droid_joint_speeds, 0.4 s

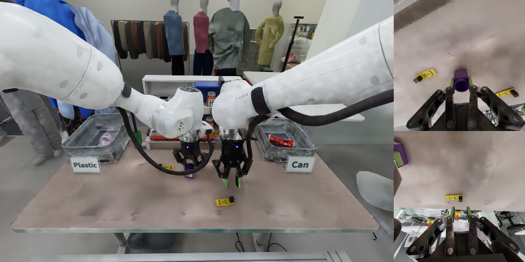R joints 21 2 13 -127 10 109 25, 335 -126 79, -37 -5 -93, 13 -99 0, 37. L joints -25 16 -17 -117 6 132 -29, 444 22 37, -1 0 -100, -25 -97 0, 39. Camera -58 15 561, 83 -3 -55, -2 -100 2

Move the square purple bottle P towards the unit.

[0.00, 0.00, 0.00, 0.00, 0.00, 0.00, 0.00, 0.58, 0.00, 0.00, 0.01, 0.00, 0.00, 0.01, -0.01, 0.33]
